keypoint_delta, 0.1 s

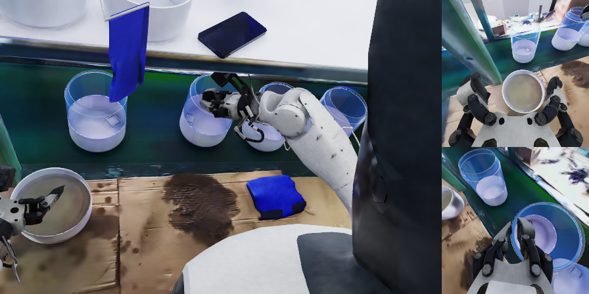R 134 671 615, -77 51 39, 47 3 88, 10. L -207 657 325, 8 27 96, 100 2 -9, 120. Camera 879, 21 80 57, 97 -26 0

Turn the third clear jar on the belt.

R469502484526498549524499526
